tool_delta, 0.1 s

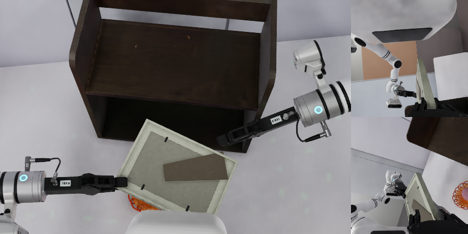R 97 750 313, -91 35 -24, 26 90 34, 44. L -98 775 237, 99 9 6, -9 99 11, 20. Camera 1094, 0 90 43, 100 0 0

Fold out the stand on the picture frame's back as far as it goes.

R492500503504501504501 L504497496499502501480
